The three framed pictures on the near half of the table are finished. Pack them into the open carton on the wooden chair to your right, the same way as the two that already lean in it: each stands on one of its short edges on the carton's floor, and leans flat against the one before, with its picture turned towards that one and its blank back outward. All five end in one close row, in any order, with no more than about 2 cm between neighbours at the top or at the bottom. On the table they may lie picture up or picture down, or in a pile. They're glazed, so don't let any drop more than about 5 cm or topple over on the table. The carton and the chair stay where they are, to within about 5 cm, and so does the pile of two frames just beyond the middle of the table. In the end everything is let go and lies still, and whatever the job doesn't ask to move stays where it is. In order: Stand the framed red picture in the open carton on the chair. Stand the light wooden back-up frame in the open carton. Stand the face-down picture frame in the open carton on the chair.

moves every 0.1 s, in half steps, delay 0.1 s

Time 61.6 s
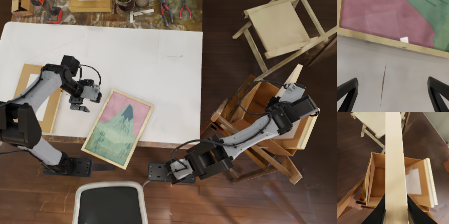C576 R609711311543574552587482453019 L409747323525596486483490402098

R500506502 L498446534524494499500
R500506502 L499446532524496499500
R500506502 L499446532524496499500
R500506502 L499452526520496498500
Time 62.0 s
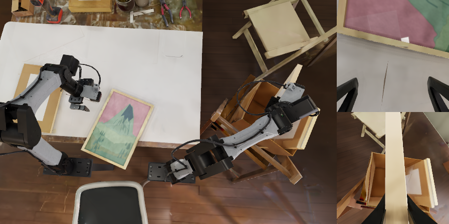C576 R609711312543574552587482454019 L410746325525596489484493402098

R500506500 L498468516514498499500
R500506502 L499486508506498501500
R500506502 L498496504
R500506500
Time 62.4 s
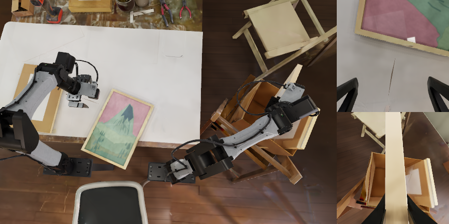C576 R609711312543574552587482454019 L410741327526596496485499401098

R500506500
R500506502
R500506500
R504520496 L491498507500492500500
R509534493502500504490 L481498512500482502500
R515550488 L468498519500468502500
